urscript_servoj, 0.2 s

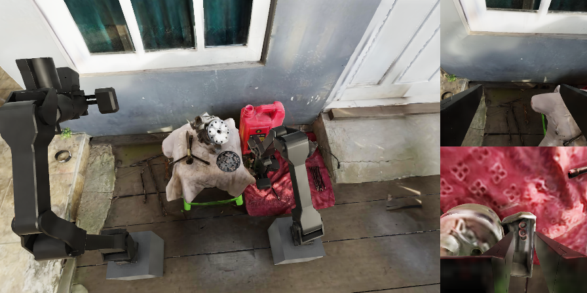R joints 13 137 61 -16 0 101, 313 -226 -267, -4 -1 -100, -100 -4 4, 22. L joints 0 81 109 -68 0 -1, 349 303 292, 77 0 -63, 1 -100 1, 86. Camera -126 -22 762, 52 -3 -85, -9 -100 -2
servoj([0.2268, 2.3969, 1.0676, -0.2828, -0.0011, 1.7550]) # right
rq_move(190) # right
servoj([0.0080, 1.4074, 1.8976, -1.1799, 0.0060, -0.0099]) # left
rq_move(0) # left

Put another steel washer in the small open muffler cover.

servoj([0.1899, 2.3281, 1.0455, -0.3244, -0.0069, 1.9220]) # right
